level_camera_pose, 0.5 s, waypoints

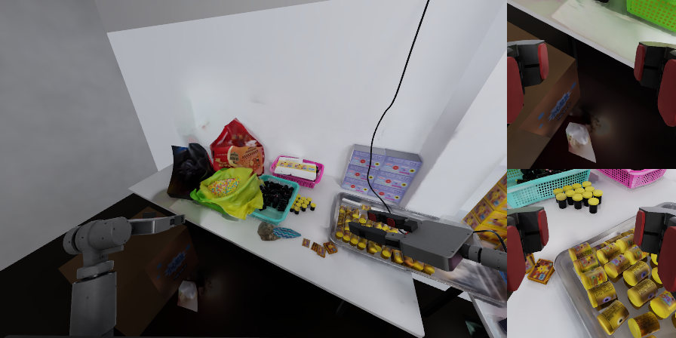R 460 596 505, -42 47 77, 88 0 48, 106. L -425 659 580, -2 68 73, 100 1 2, 106. Base. Head 0 32. Camera 762, -1 54 84, 100 2 0
R615649376458547577588500548106 L394665395498568573600501502106 B500500500 E500500

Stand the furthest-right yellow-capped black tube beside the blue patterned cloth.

R615649376457546578588501548106 B523492524
